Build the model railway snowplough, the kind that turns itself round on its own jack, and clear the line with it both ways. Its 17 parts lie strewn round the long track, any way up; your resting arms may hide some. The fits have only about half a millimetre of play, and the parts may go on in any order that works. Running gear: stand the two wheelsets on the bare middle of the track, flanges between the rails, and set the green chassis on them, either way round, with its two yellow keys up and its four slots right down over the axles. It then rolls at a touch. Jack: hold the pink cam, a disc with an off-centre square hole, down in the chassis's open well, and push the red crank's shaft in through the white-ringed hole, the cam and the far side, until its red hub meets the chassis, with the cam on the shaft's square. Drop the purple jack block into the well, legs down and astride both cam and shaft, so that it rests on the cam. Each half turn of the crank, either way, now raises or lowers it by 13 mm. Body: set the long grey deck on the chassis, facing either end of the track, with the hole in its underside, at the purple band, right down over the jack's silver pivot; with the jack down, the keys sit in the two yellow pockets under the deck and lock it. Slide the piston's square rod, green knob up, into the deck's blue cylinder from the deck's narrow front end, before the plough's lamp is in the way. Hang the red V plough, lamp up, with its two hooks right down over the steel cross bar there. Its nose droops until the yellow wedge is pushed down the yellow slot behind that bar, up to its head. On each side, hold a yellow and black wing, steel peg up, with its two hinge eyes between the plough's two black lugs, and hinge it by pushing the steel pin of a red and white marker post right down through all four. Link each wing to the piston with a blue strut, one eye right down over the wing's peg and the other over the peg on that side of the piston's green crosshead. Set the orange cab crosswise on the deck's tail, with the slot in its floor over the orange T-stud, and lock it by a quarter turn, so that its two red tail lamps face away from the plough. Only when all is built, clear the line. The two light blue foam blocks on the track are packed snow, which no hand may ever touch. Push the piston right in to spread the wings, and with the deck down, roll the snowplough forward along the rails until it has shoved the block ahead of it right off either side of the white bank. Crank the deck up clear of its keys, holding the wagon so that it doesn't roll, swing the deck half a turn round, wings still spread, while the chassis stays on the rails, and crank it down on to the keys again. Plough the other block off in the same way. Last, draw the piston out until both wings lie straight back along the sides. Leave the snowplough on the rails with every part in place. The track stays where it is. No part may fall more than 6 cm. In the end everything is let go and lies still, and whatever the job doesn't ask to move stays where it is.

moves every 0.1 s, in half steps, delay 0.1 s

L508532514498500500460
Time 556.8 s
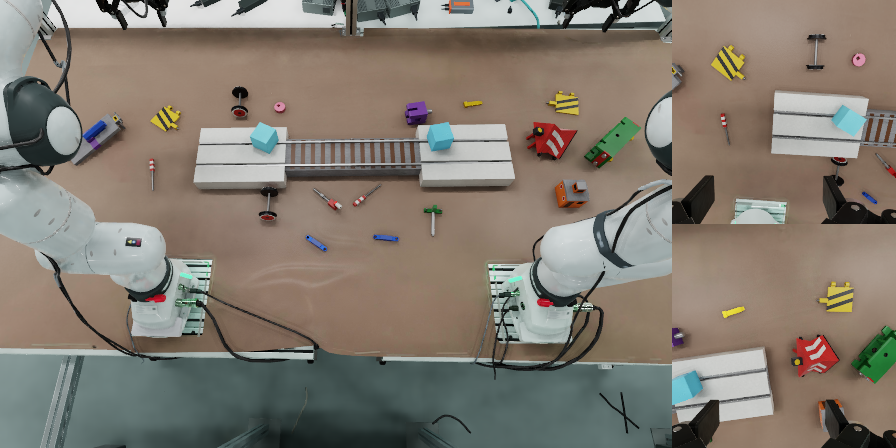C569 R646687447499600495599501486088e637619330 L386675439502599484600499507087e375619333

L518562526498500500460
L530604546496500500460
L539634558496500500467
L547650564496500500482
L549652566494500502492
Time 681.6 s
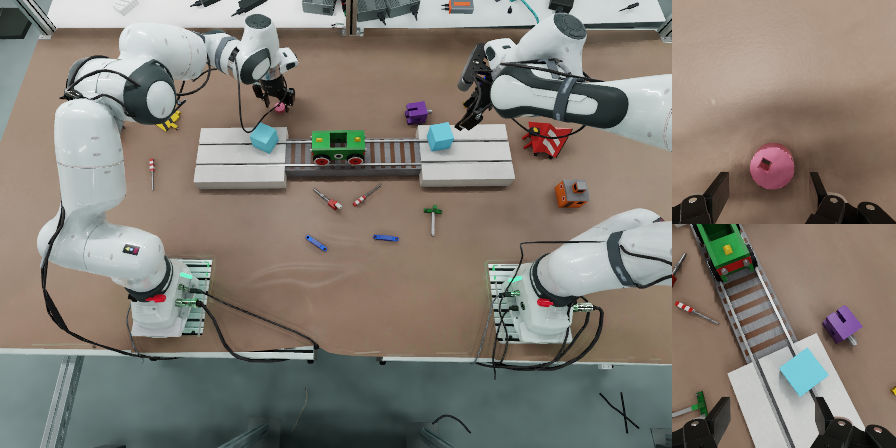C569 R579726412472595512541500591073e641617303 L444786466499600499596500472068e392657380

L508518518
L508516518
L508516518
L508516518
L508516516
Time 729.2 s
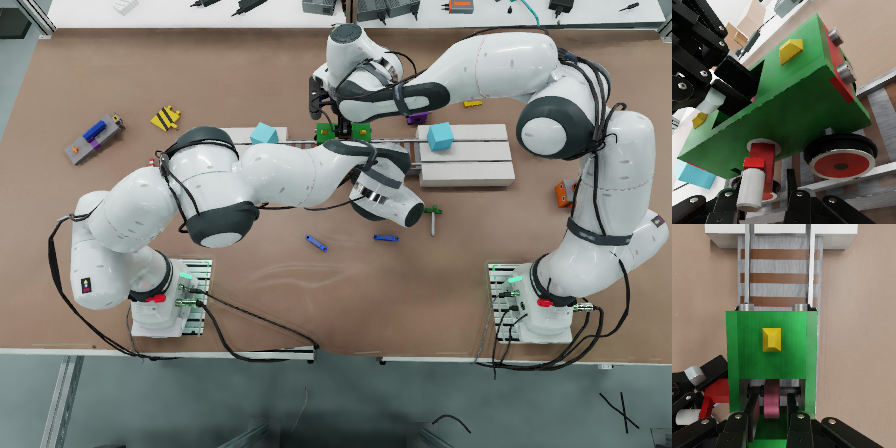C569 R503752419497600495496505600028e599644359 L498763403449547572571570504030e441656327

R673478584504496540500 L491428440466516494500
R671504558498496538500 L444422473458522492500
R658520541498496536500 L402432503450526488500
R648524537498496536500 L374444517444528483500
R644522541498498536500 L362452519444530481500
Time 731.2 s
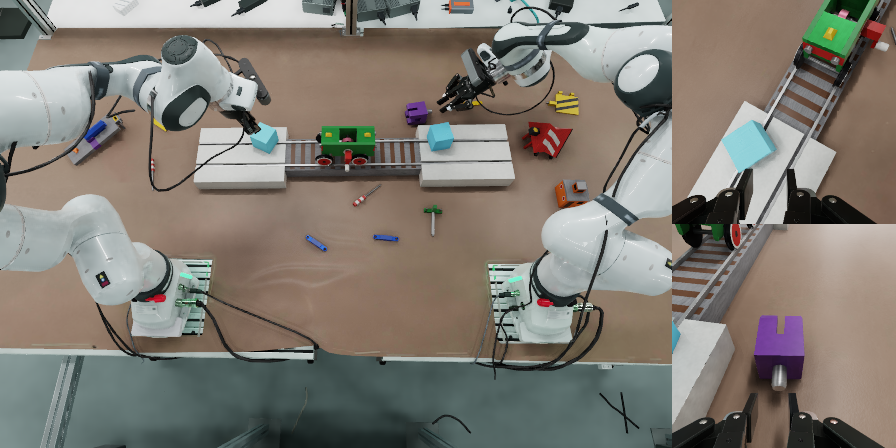C569 R581777461431571486481501598029e657659378 L439730410520596519548507413030e359618313

R498494504 L486472506492512486500
R500496502 L502476502494506488500
L512480500496504490500
R498496498 L516484500498502492500
R498496496 L514486502498502492500
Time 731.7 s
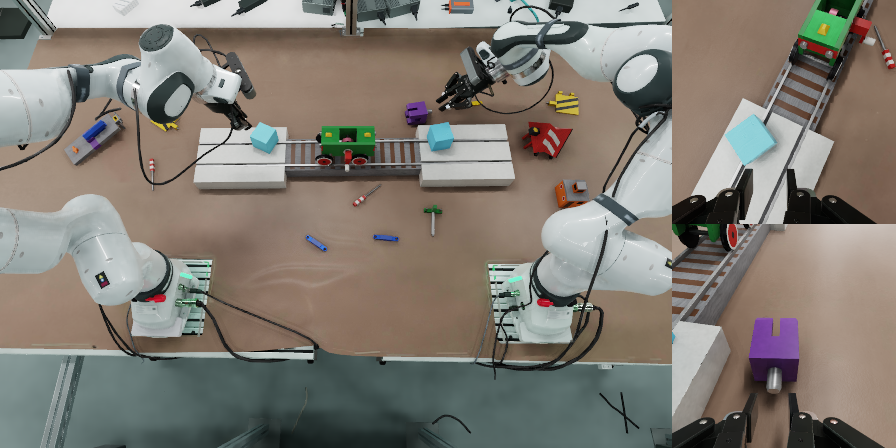C569 R581777462431571487482500598029e657660378 L434728411525596515544503410030e354619312

R498498494 L512486504498502492500
R500498492 L510486506498502494500
R500498492 L506486508
R502498494 L504488506
R502496496 L502494504
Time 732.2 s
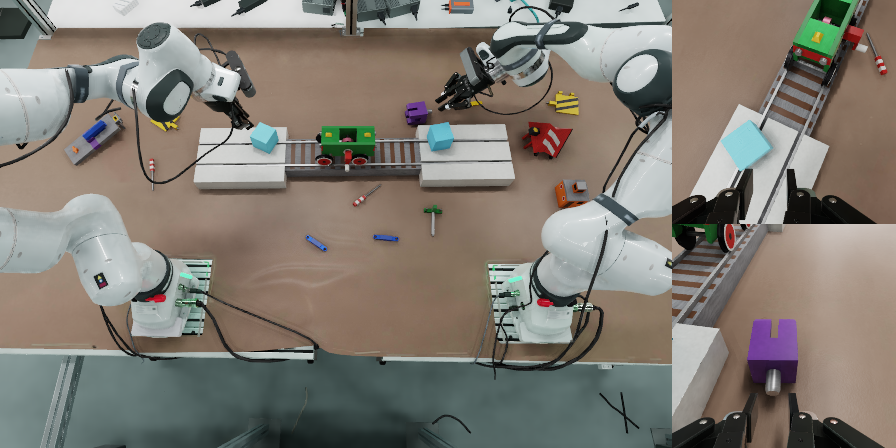C569 R580777462430570487483501598029e657659378 L436726411528595514543500410030e352619313

R504496498
R504496498
R502498498
hold
hold
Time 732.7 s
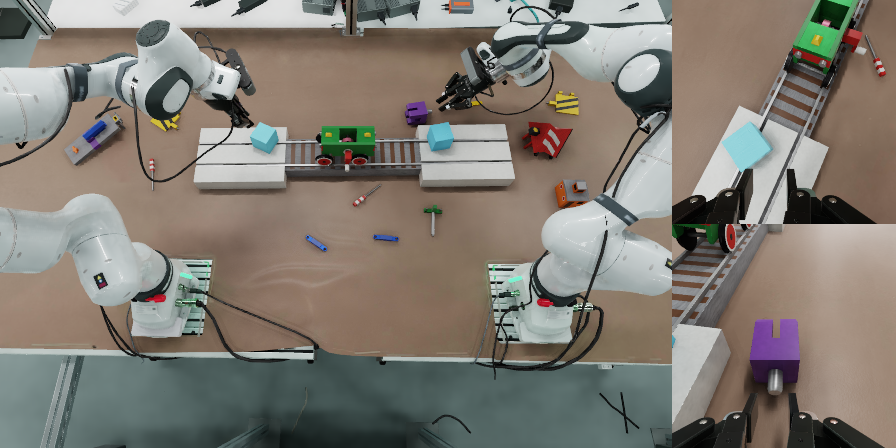C569 R581777461430571487483501599029e657659378 L436726411528595513543500409030e352619313

hold
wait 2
R496504502502500500518
R492508500502500500518
R490510500500500500517
R488512498
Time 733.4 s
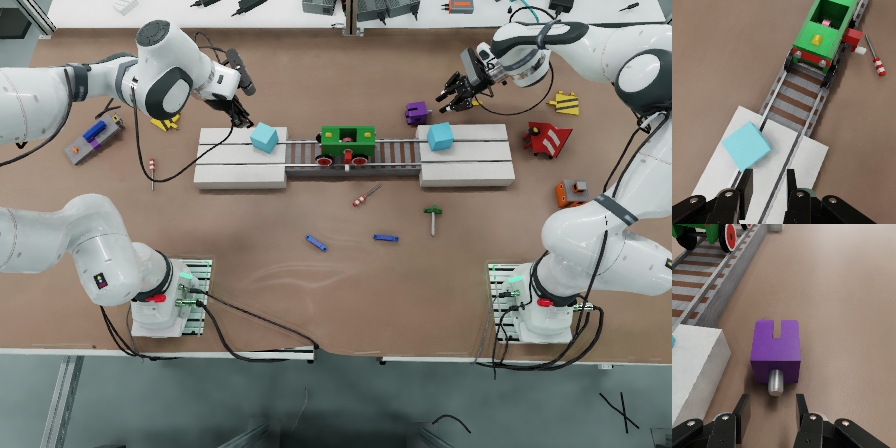C569 R580777461431571487483501599044e657659378 L436726411528595513543500409030e352619313

R486516500
R486516502
R482518504
R480522504
R480522506
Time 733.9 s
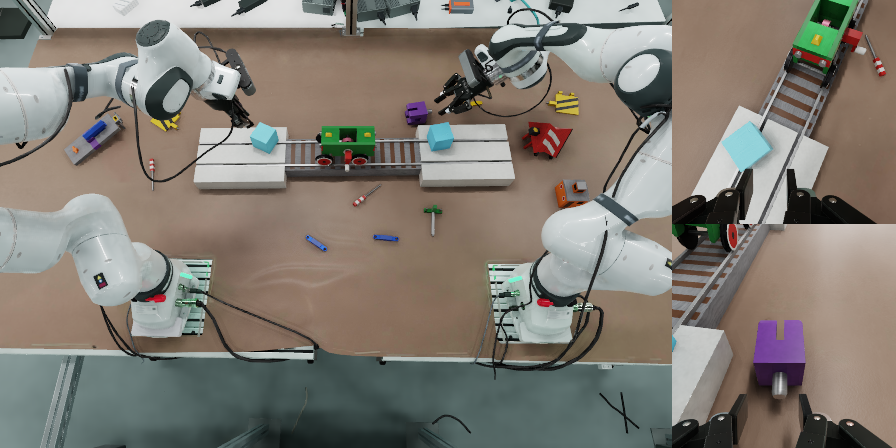C569 R579778460431571487483501598047e657659378 L436726411528595513543500409030e352619313

R480524506
R480526506
R480526506
R480526506
R478528506
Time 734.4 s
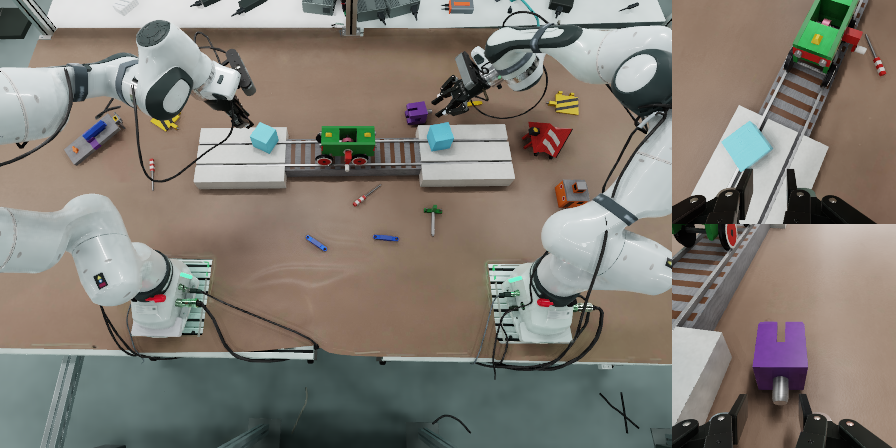C569 R577779459431571487483501598047e656659379 L436726411528595513543500409030e352619313

R480526508
R478526508
R478528508
R480526508
R480528508
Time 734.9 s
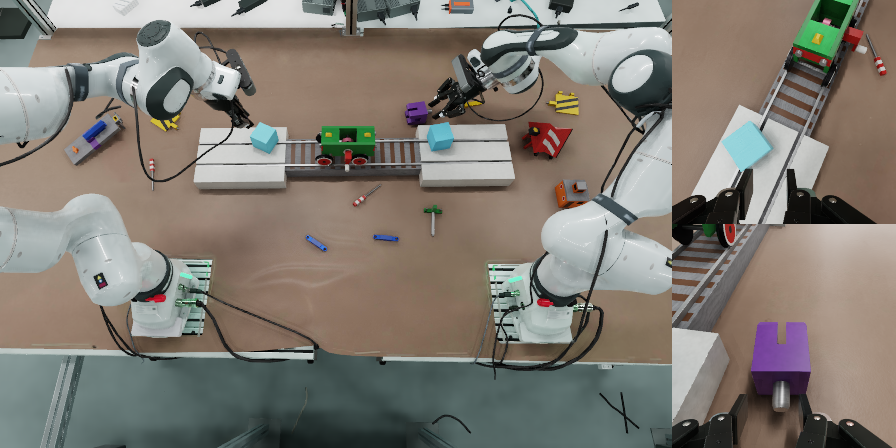C569 R575781458431571487483501598047e655661380 L436726411528595513543500410030e353619313

R478528510
R480526510
R482524510
R486520512
R490516512
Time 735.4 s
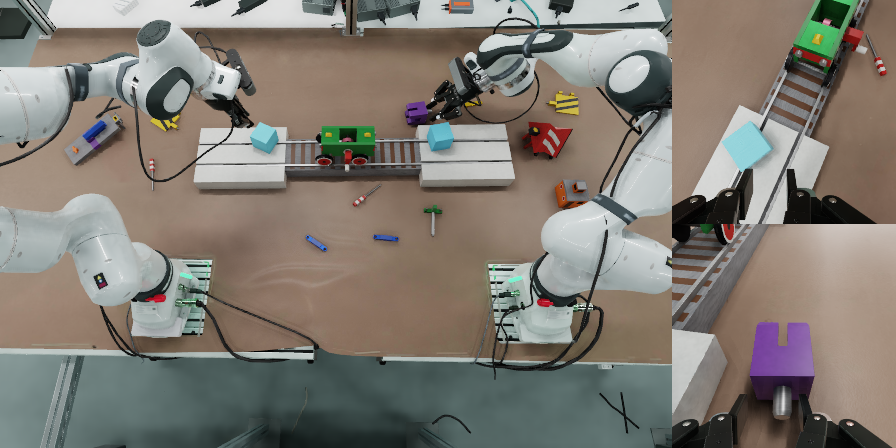C569 R573783458431571487483501598047e655662381 L436726411528595513543500409030e353619313

R492516514
R492516514
R492514514
R492514514
R494512512
R496508510
R500506506
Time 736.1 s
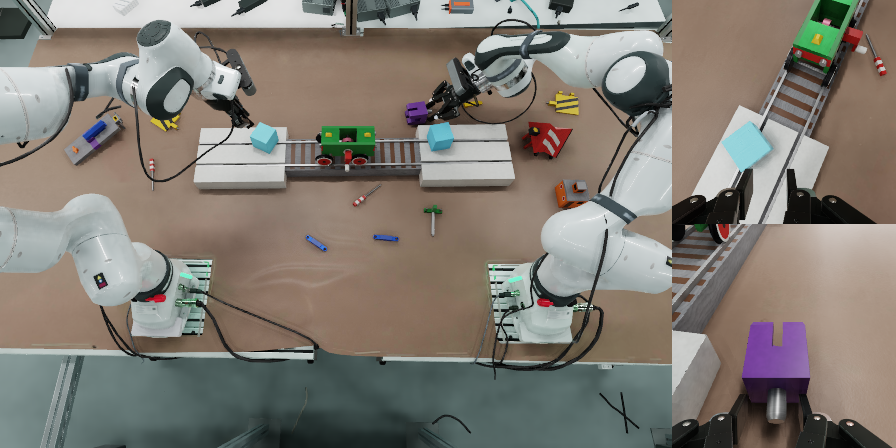C569 R571785459430571487483501599047e654664382 L436726411528595513542500409030e353619313

hold
R504498498
R504496496
R504496494
R504496494
R504496494
R504496494
R504496494
R504496494
R504496494
R504496494
R504496494
R502498494
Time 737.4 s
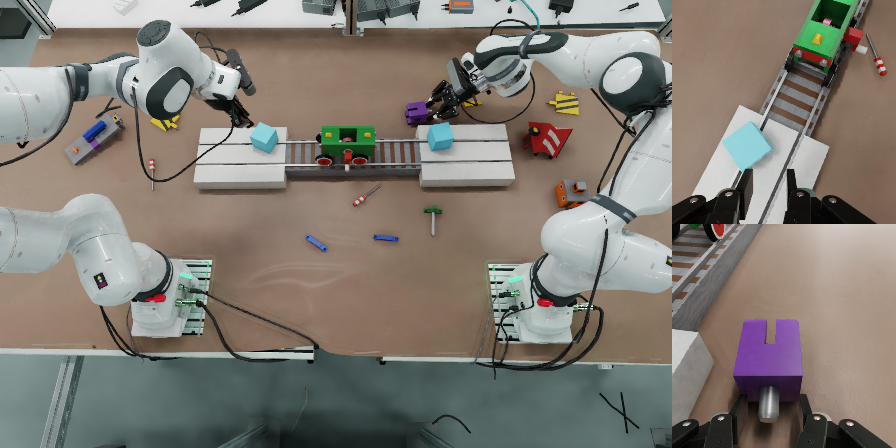C569 R571786460430571488484501599047e654665382 L436726411528595513543500410030e353619313

R502500494
R502500494
R502502494
R502502496500500500460
R502500498502500500460
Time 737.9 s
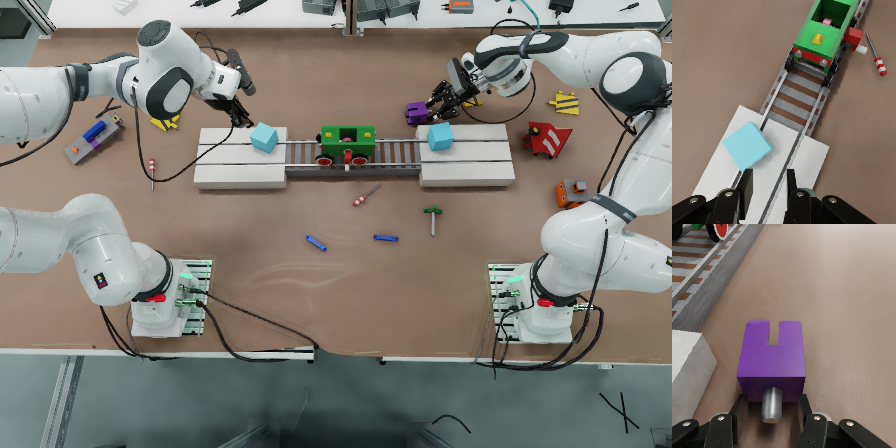C569 R571785460430571487483501599046e654664382 L436726411528595513543500410030e353619313

R502500500502502500460
R500500502502502500471
R498500504502500500484
R498500504502500500484
R498500504502500500484
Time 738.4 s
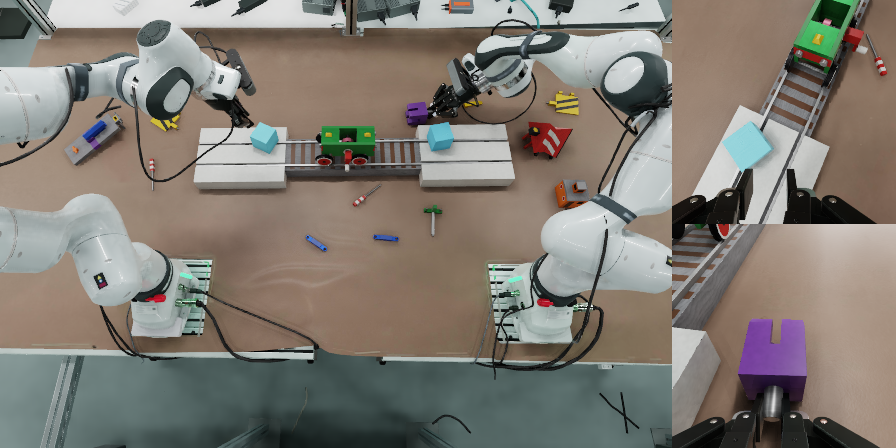C569 R572786459431571487483501599017e654664382 L436726411528595513543500410030e353619313

R498500504
R496500504
R498500504
R498500504
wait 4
L526510490502486500506
L552522482502474502506
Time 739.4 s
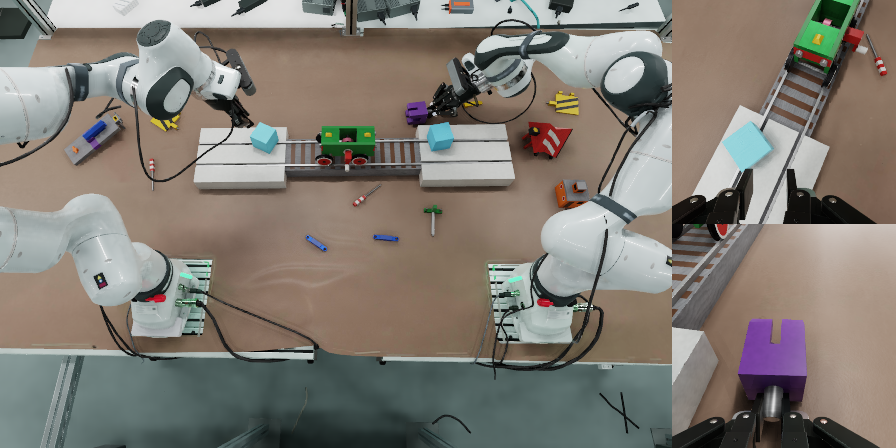C569 R572785459431571488483501599017e654664382 L436726411528595514543500410030e354619313

L586538469504458504505
L606550461504448506500
L616558461506442506500
L616562465508438504500
L614558471510438502500
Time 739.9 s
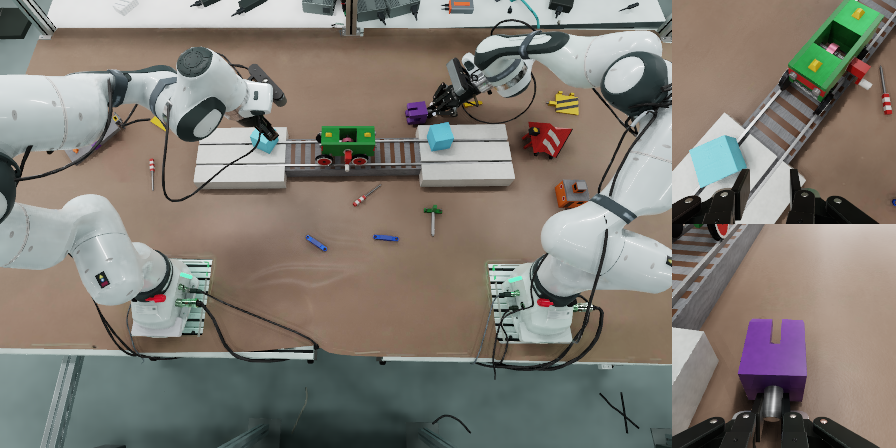C569 R572785459431571488483500599017e654664382 L454732404522595522566502425036e365617315

L612552477510440500500
L612544481512442498500
L612538485512444496500
L610534489514446494500
L606534489514446494500
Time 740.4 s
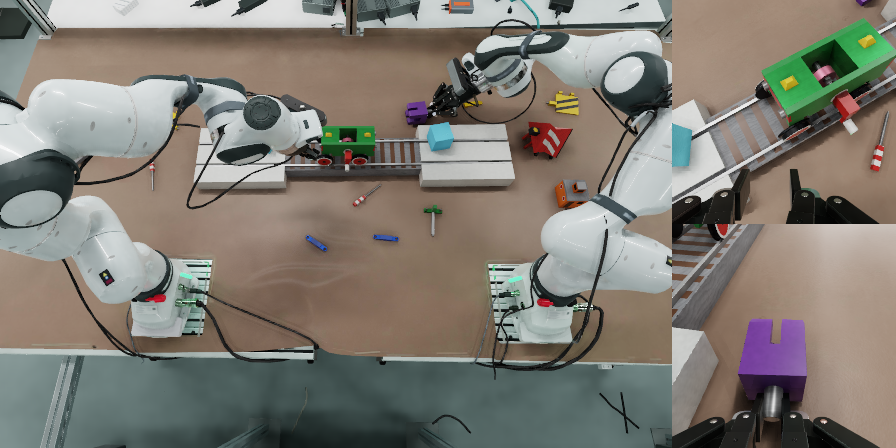C569 R572785459431571488483500599017e654664382 L475743395513593534589505454036e385618320

L600532493516448494500
L598530491516452494500
L596528491518454494500
L594528493518456494500
L584534505518462494500
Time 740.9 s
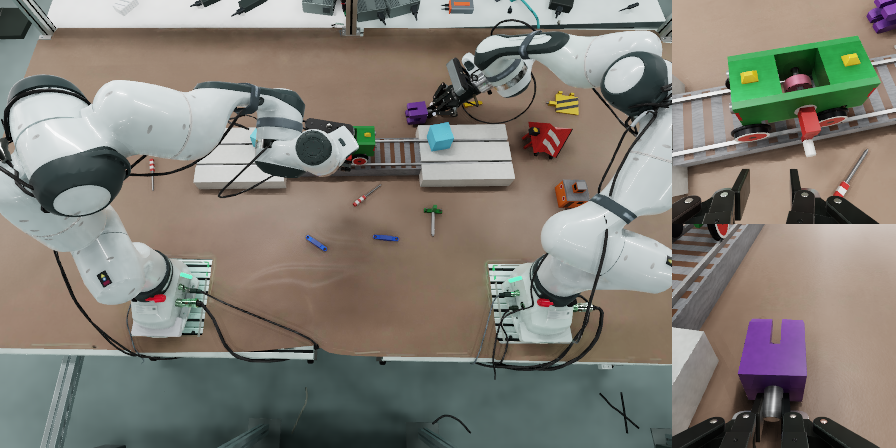C569 R572785459431571488483500599017e654664382 L493751389505591542599502484036e401623327

L574542515518468496500
L550544532514478498500
L530544544512486500500
L514524544512492500500
L506502538512496500500e512512514
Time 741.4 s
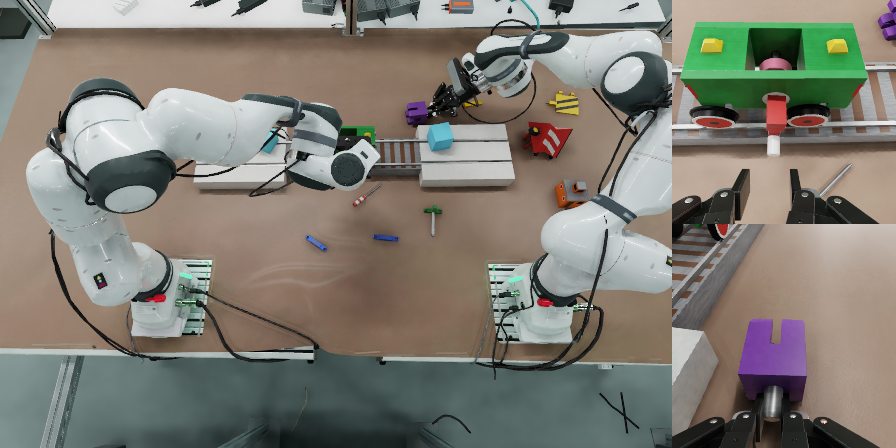C569 R572785459431571488483500599017e654664382 L503761389500589546600501499036e414630332

L506486526512498498500e500502506
L506476520510498498500
L504476518510498498500
L502476518510498498500
L500480514508498500500
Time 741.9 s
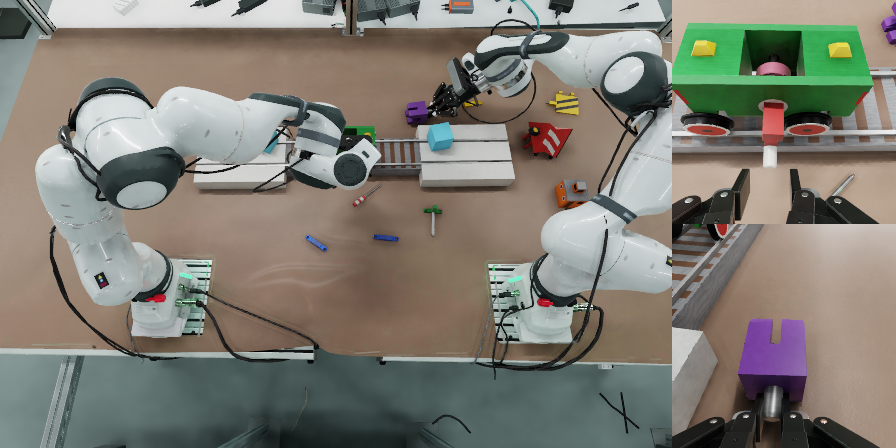C569 R572785460431571488483500599017e654664382 L504763392500588548600500500036e416632334

L496484508
L496488502
L496492500
L496494498
L496496496
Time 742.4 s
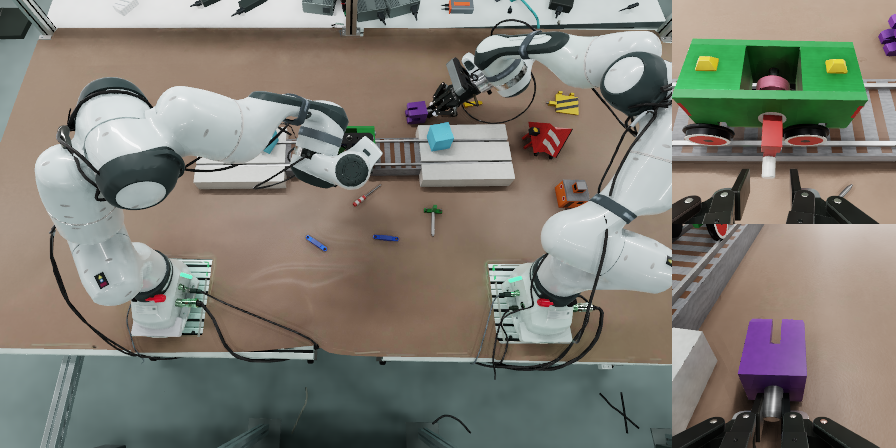C569 R572785460430571488483500599017e654664382 L504761393499587550600501501036e415632334

L496498496
L494500496
L494502496
L494502496
L496502498
hold
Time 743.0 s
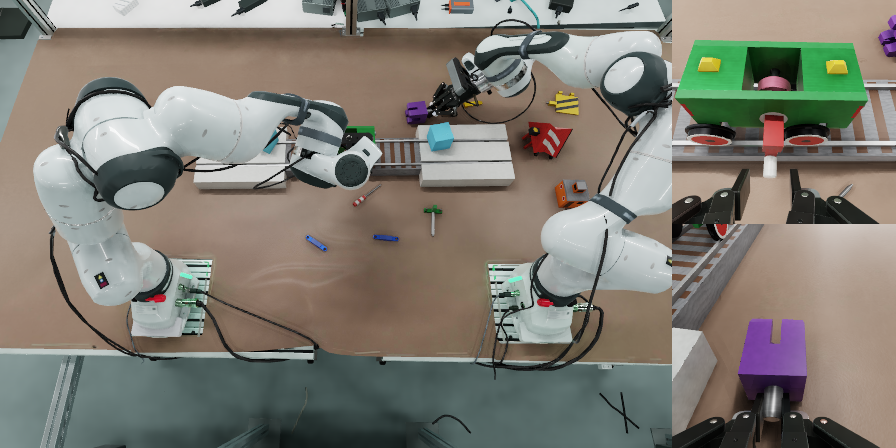C569 R572785460430571488483500599017e654664382 L504761393499586550600501501036e415631333

hold
hold
hold
L500470496498502500540
L500442492498504502540
L500432504490526512540
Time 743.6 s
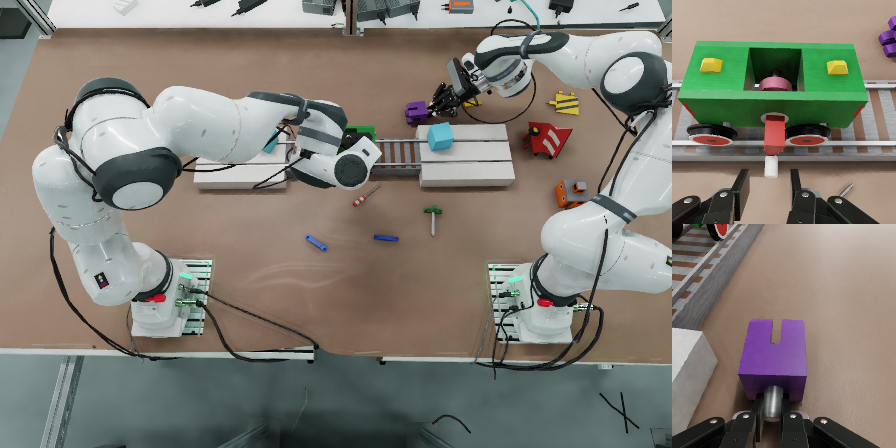C569 R572786460430571488483500599017e654664382 L504759393499586550600500501043e414631333

L496434514480544524539
L494452530474562530527
L494472544470570534514
L502488550468576532500
L510498550468578530500
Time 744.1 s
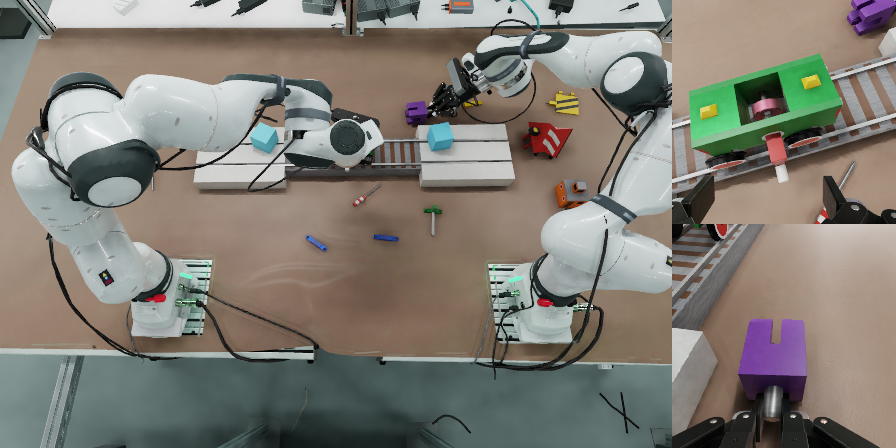C569 R572786460430571488483501599017e654664382 L502749397500591540594514469087e408627333

L518502548466582528500
L524508548466584524500
L530512548464584520500
L532514550464582516500
L532516548466576512500
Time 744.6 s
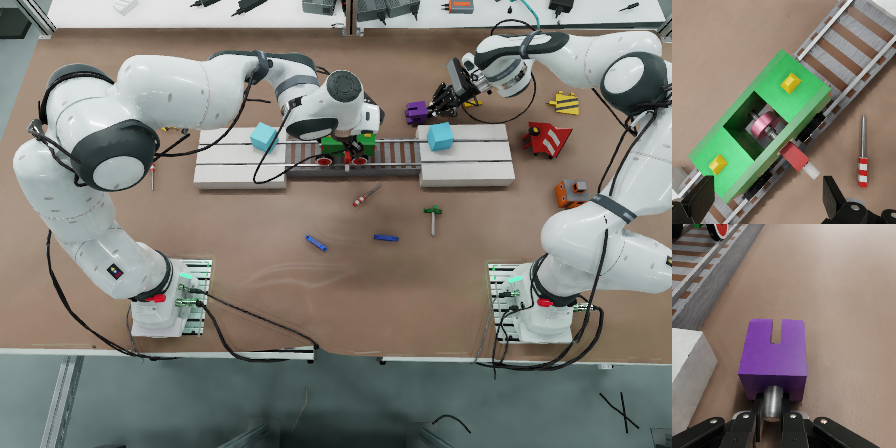C569 R572786460430571488483501599017e654664382 L500746405499597523562519424087e406629340

L534516544466572508500
L534516538468564504500
L534516536468560502500
L534518532472554500500
L532518530472550498500
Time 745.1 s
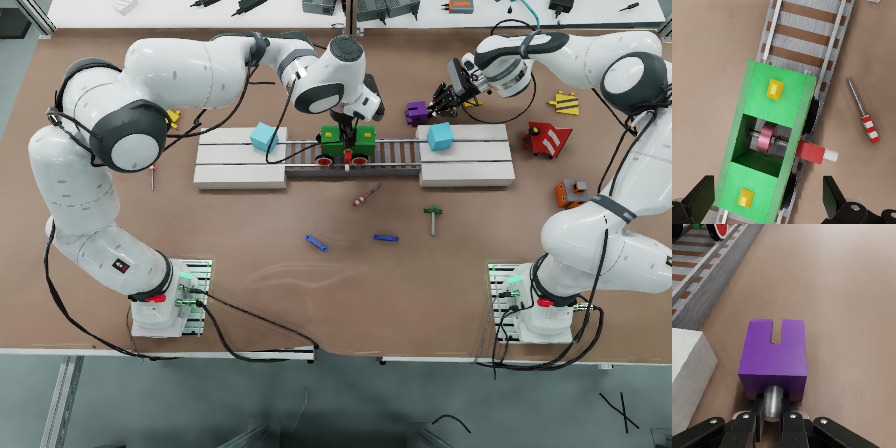C569 R572786460430571488483501599017e654664382 L500746413498600508523508403087e407634349

L532528524476538496500
L530536518478530494500
L528534510484518494500
L526526504486510494500
L524518502488506494500
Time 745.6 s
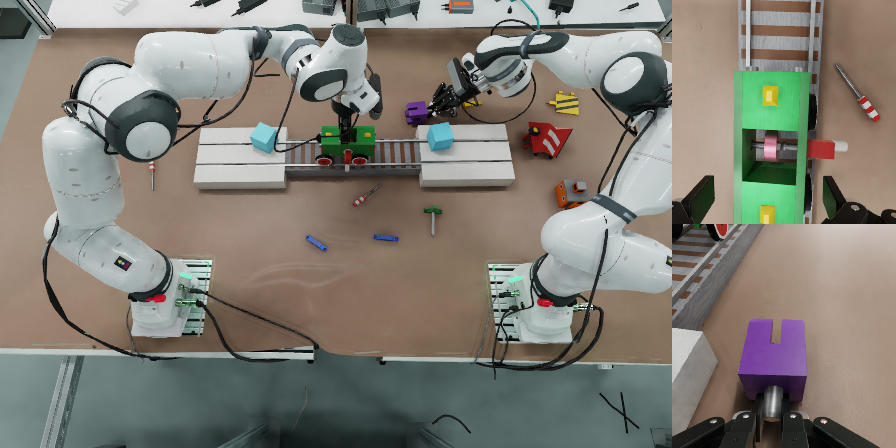C569 R572786460430571488483501599017e654664382 L501749417498600501503501400087e408639355

L524510502490504494500
L522508502490504494500
L520508502490502494500
L516510504492502496500
L512510504494500498500
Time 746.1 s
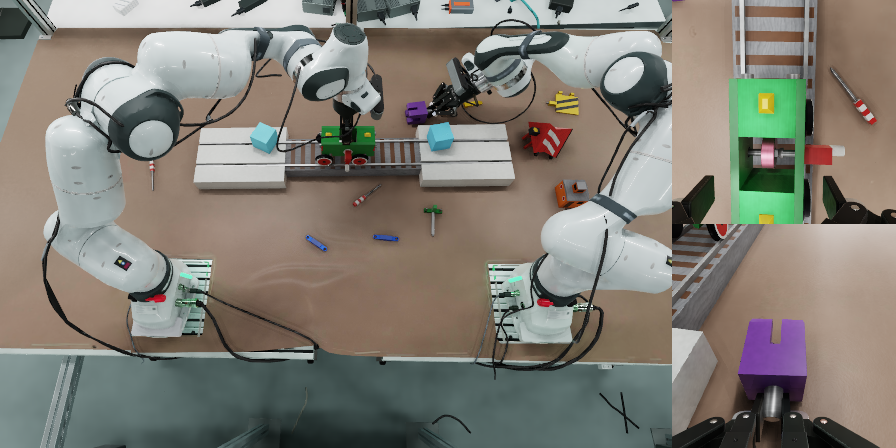C569 R572786460430571488483501599017e654664382 L503749416499600498501498400087e409640356

L508508502
L506504500
hold
L498494498
L496494498
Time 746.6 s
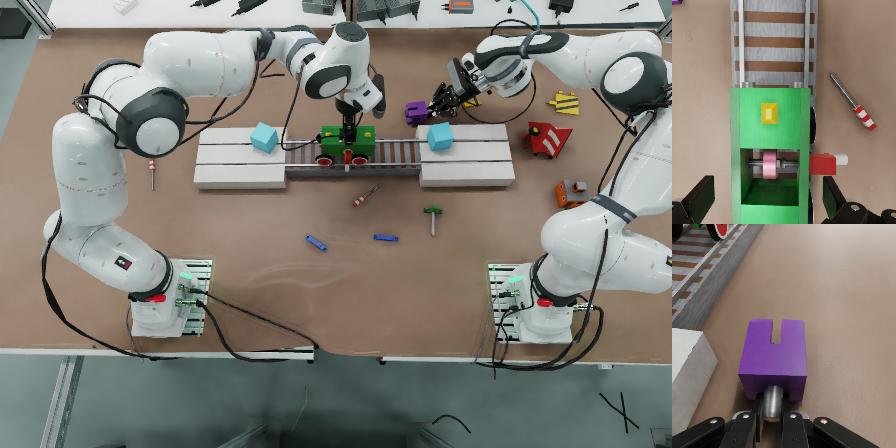C569 R572786460430571488483501599017e654664382 L504751417500600496501496400087e410642359

L496496498
L494496498
L494496498
L494496498
L494496498
L494496498
L494496498
L494498498
L496500498
L496502498
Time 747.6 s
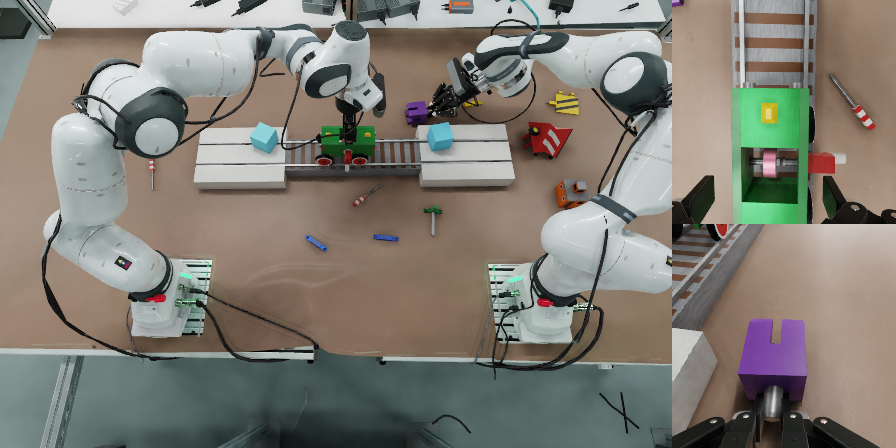C569 R572786460430571488483501599017e654664382 L504750417500600496501496400087e410642358

L496502498
hold
hold
hold
L502500504
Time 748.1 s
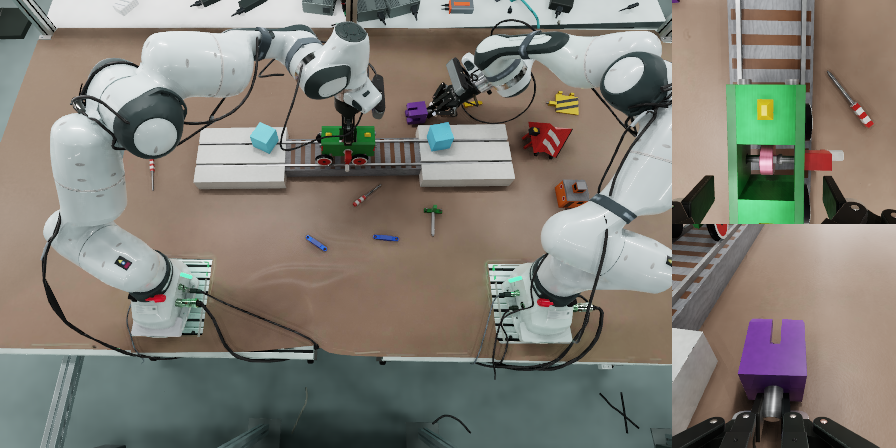C569 R572786460430571488483501599017e654664382 L503750417499600496501496400087e409641358

L502502504
L502502504
L504502502
L504502502
L504502500
L504502500
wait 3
L502508500
L502512500
L502514500
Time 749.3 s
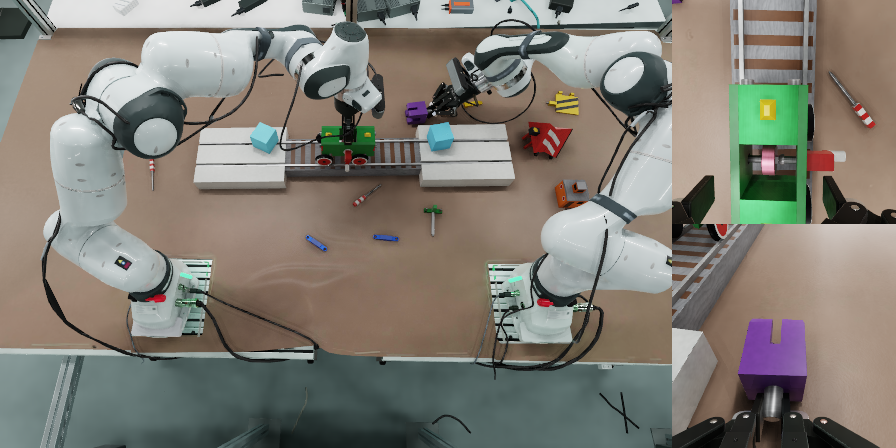C569 R572786460430571488483501599017e654664382 L504751417500600496501496400087e409641358

L502518500
L502522502
L504520502
L504522504
L506524504
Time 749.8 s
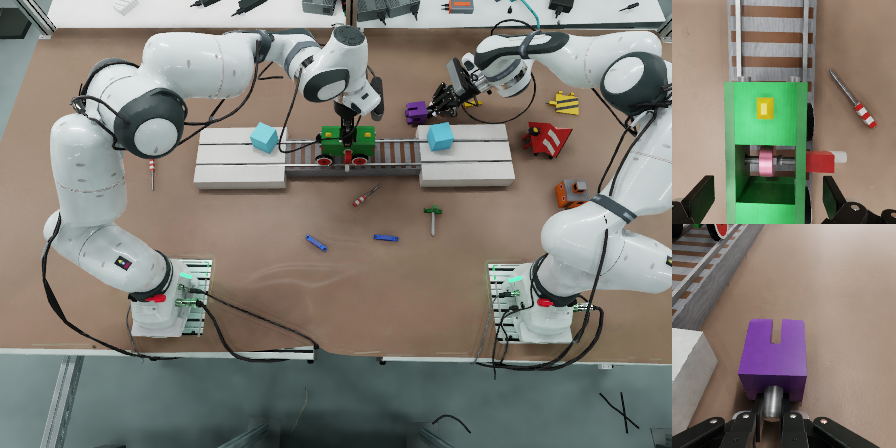C569 R572786460430571488483501599017e654664382 L503753416500600496501496400087e409642358

L506524504
L506526504
L506528504
L506526506
L506526506
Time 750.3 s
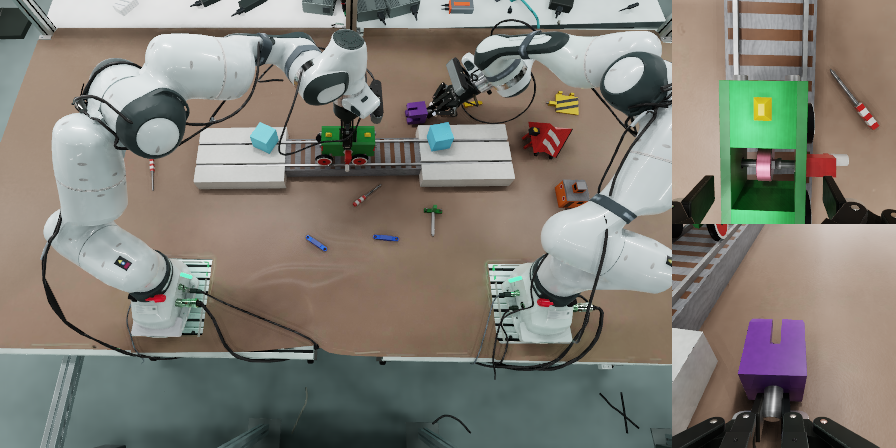C569 R572786460430571488483501599017e654664382 L503755416500600496501496400087e410642359

L506528506
L506524506
L506520508
L506514508
L506512508
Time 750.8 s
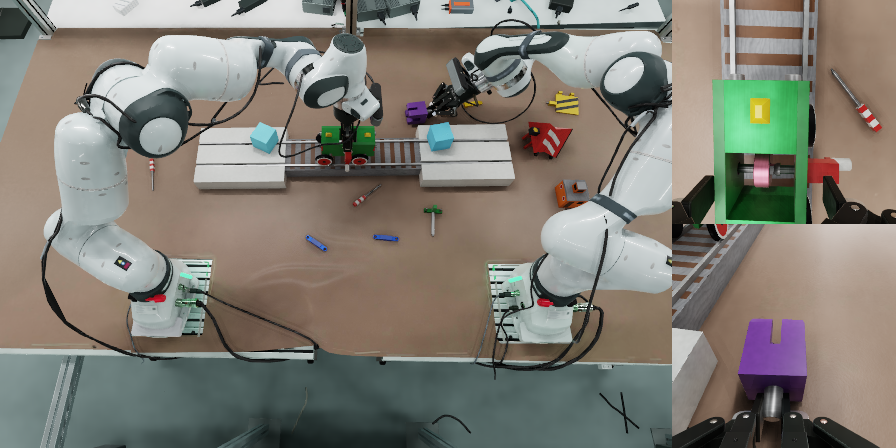C569 R572786460430571488483501599017e654664382 L503758416500600495501495400087e410643359

L506510508
L506510508
L506510508
L506506508
L506504508
L506500506
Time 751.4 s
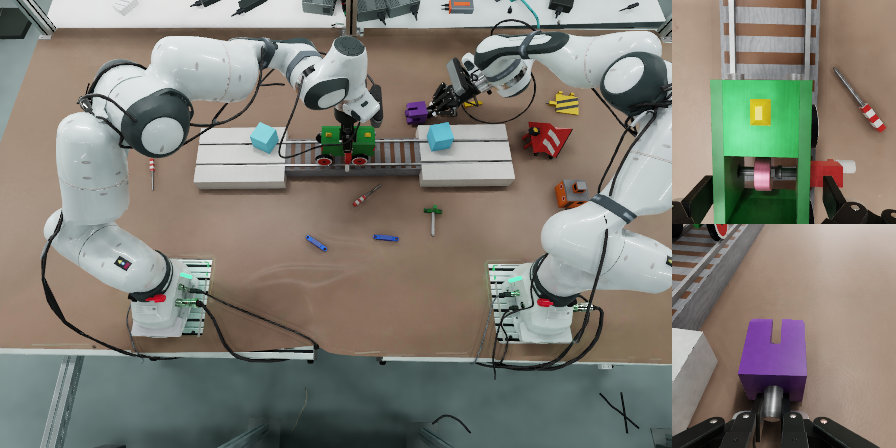C569 R572786460430571488483501599017e654664382 L503759416500600496501496400087e411644360

L504498504
hold
hold
L498498498
L496498496
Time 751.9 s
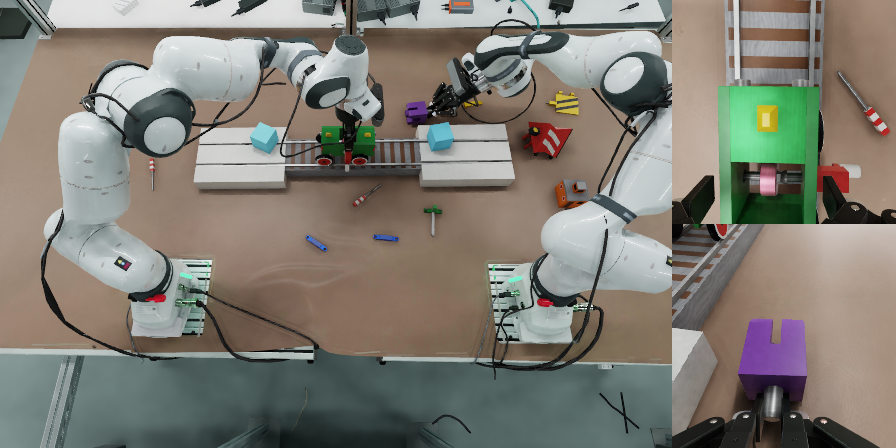C569 R572786460430571488483501599017e654664382 L504759417500600496501496400087e411645360

L496498496
L496498496
L496498496
L496498496
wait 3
L500498498500500500460
L498498500500500500460
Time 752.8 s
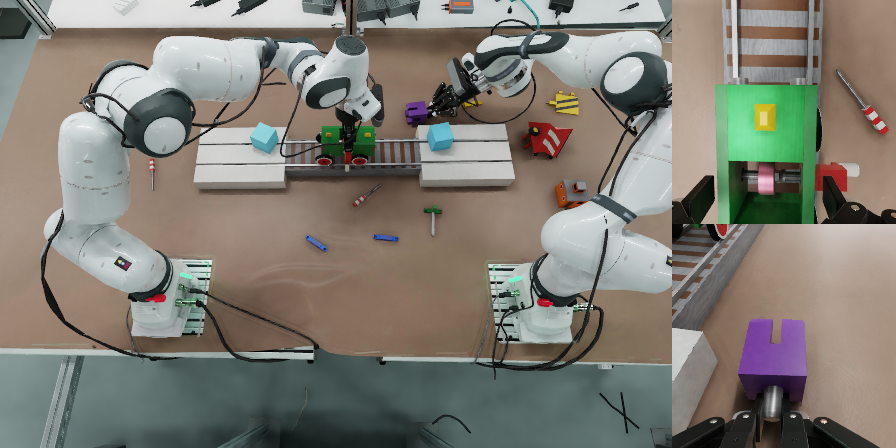C569 R572786460430571488483501599017e654664382 L504760417500600496501496400087e411645360

L498498500500500500460
L498500498498500500460
L498500498498500498460
L498500498498500498460
L498500498
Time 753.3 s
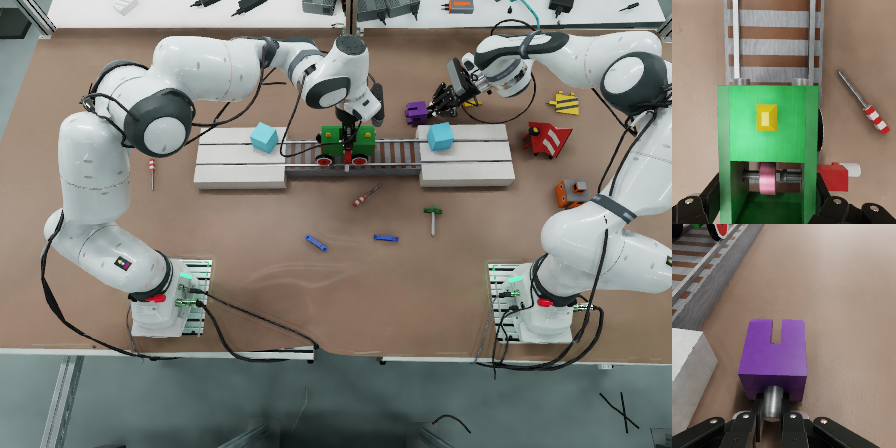C569 R572786460431571488483501599017e654664382 L504759417500600496501496400071e411645360

L498500498
L498500498
L498500498
L498500498
L500500498
L500500496
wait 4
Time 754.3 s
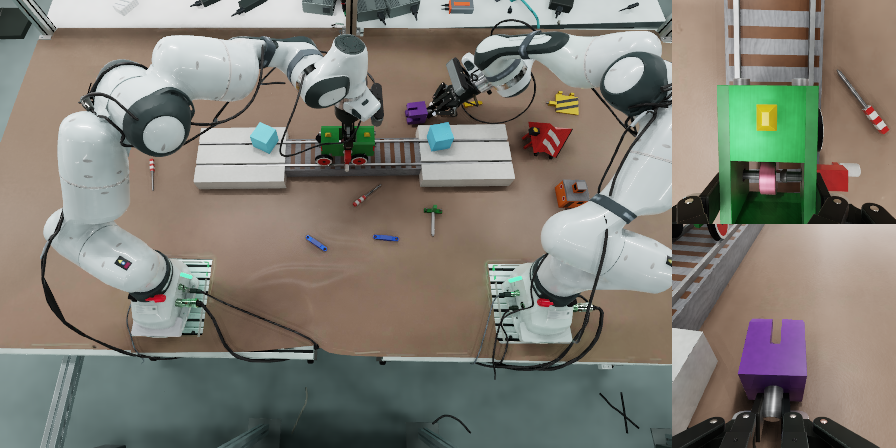C569 R572786460431571488483501599017e654664382 L504759417500600496501496400071e411645361

hold
hold
hold
hold
hold
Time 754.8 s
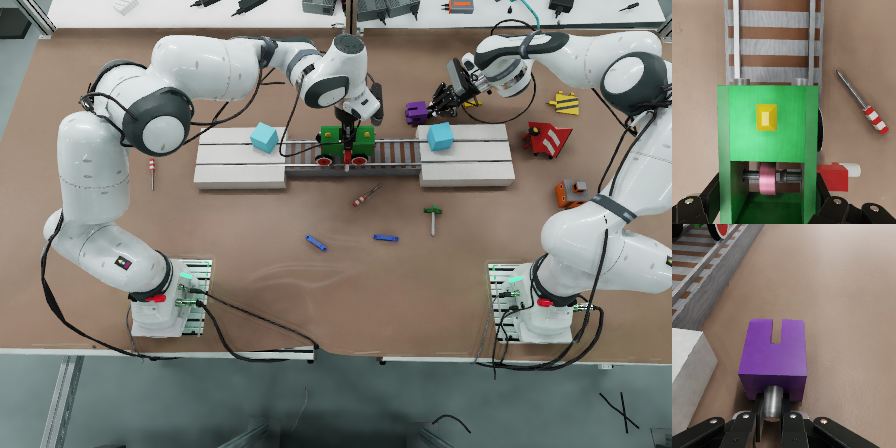C569 R572786460431571488483501599017e654664382 L504759417501600496501496400071e411644361

hold
L500494496512500500490
L500490496522500500490
L498490496522500500490
L500490498520500502490
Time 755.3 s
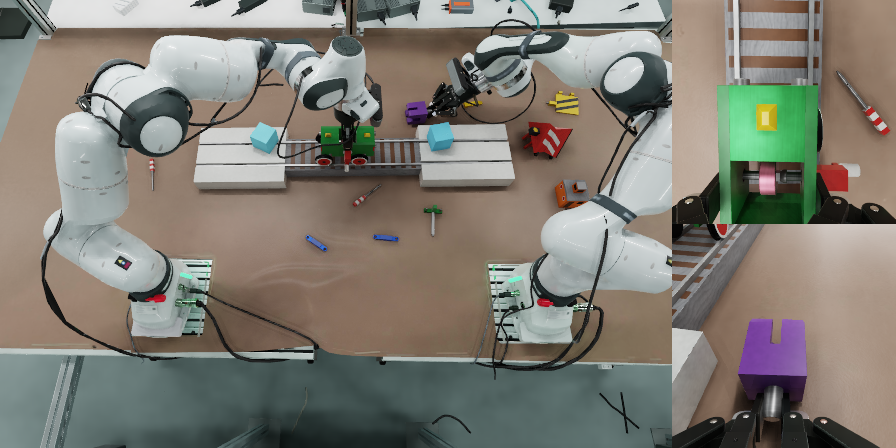C569 R572786460431571488483501599017e654664382 L504759417502600498500498400071e410643360

L500492500514498504490
L500492502512496504490
L500492502510496506490
L500492502510496506490
L500492502510496506490
L500492502510496506490
L500496504510496504490
L498498504510496504490
L498502504510496504490
L498504504510496504490
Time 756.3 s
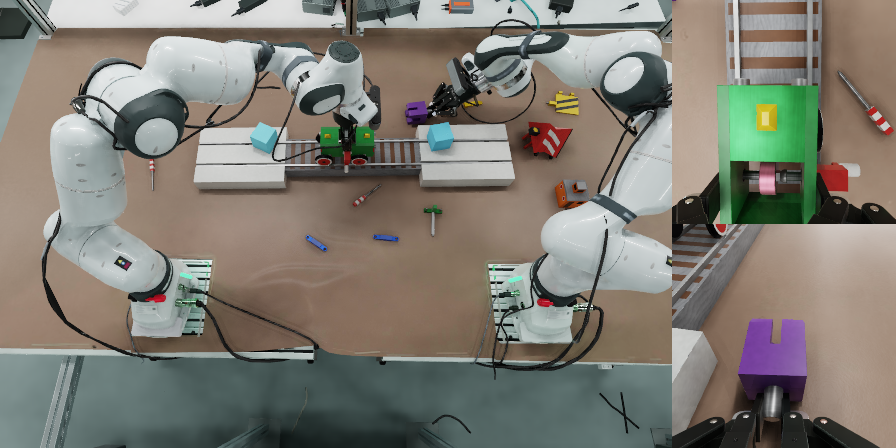C569 R572786460431571488483501599017e654664382 L504759416504600501499501400071e409641358

L500508504510496506490
L500510504510496506490
L500512504510496506490
L500516504510496506490
L502518504510496506490
L502520504510496504490
L504522504510498504490
L502524504508498504490
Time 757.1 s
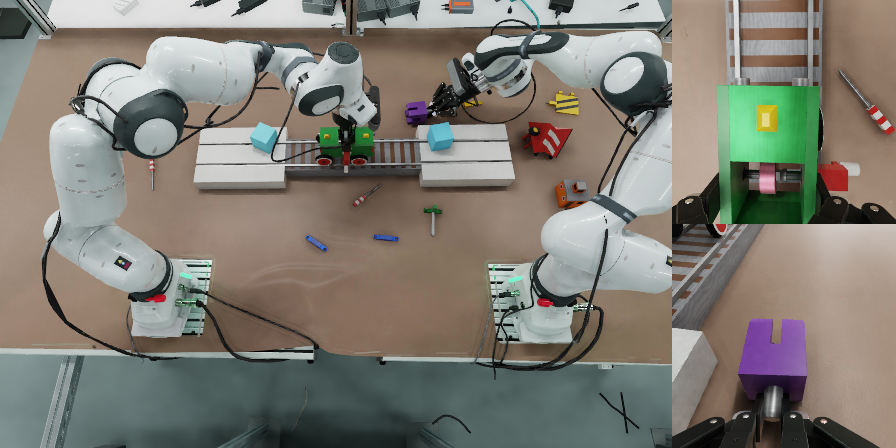C569 R572786460431571488483501599017e654664382 L503759416504600502500502400071e409641358

L502524504508498506490
L502522504506498506490
L502522504506498506490
L502522504506498506490
L502522504506498506490
L502522504506498506490
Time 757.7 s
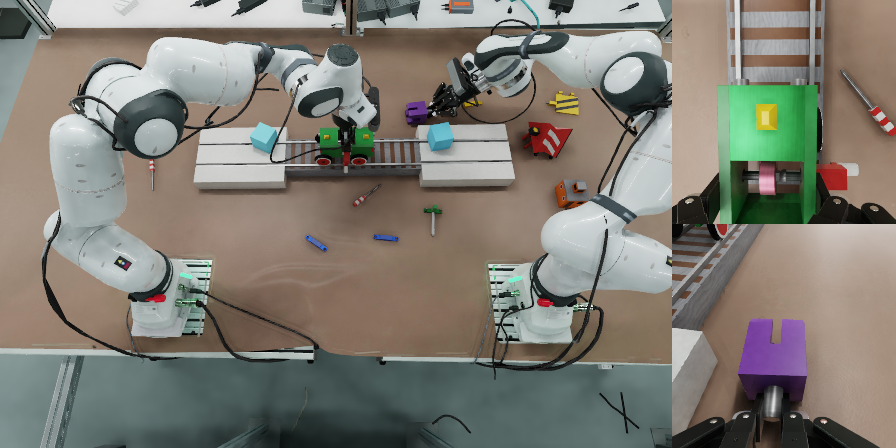C569 R572786460431571488483501599017e654664382 L503760416504600503500503400071e409641358

L502522504506498506490
L502520504504498504490
L502520504
L502520504
L502520504
L502520504
L502512504
L502502504
L500494504502500504490
L500484504
L498476502
L496466502
L488464502500500502490
L480460502
L474460502
L468460502
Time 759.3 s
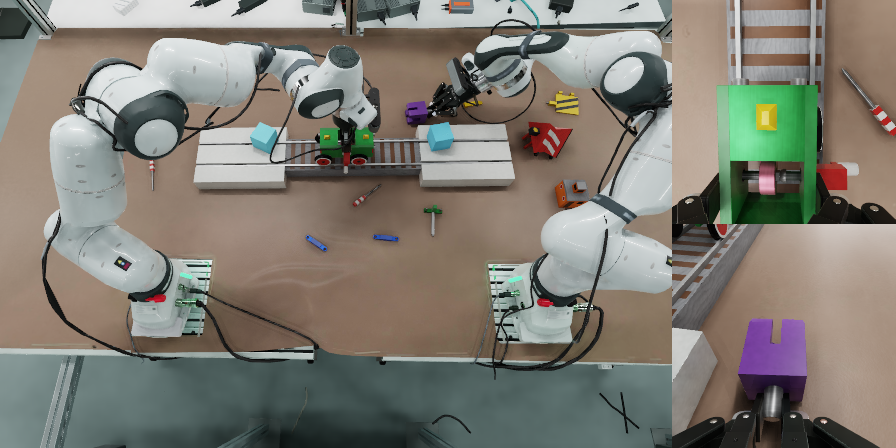C569 R572786460431571488483501599017e654664382 L503760416503600504500504400071e409641357

L474460502
L484462502
L492462502
L500462502
L502462502
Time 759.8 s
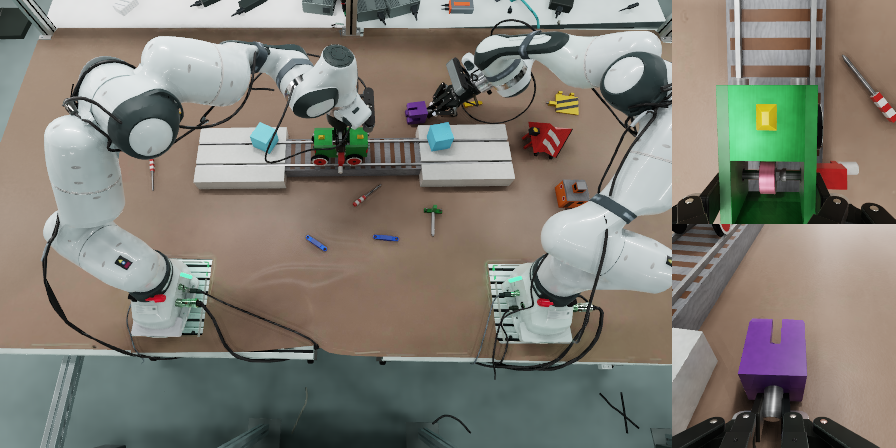C569 R572786460431571488483501599017e654664382 L499760416502600503500503400071e408639357

L502462502
L502462502
L502464502
L502472502
L502484502
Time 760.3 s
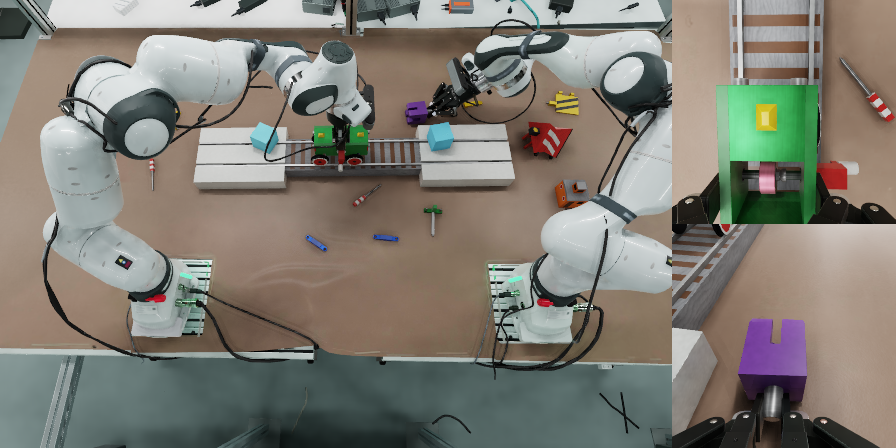C569 R572786460431571488483501599017e654664382 L499756416502600504500504400071e407638356

hold
L500506504
L500510510
L500508514
L502508514
